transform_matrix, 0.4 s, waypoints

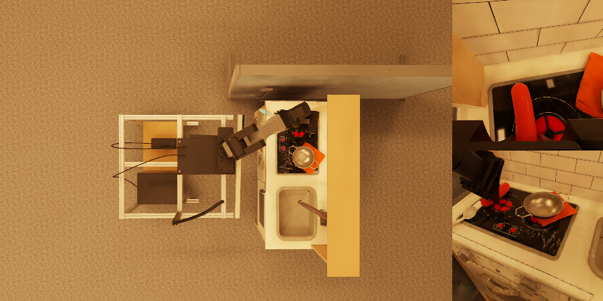R 324 115 17, 64 -13 -76, -18 -98 2, 30. Camera -57 16 2009, 3 -1 -100, 100 0 3
matrix: 0.751 -0.176 0.636 0.324 -0.123 -0.984 -0.127 0.115 0.649 0.017 -0.761 0.017; gripper: 0.030

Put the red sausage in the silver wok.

matrix: 0.747 -0.176 0.641 0.325 -0.125 -0.984 -0.125 0.116 0.653 0.013 -0.757 0.017; gripper: 0.021
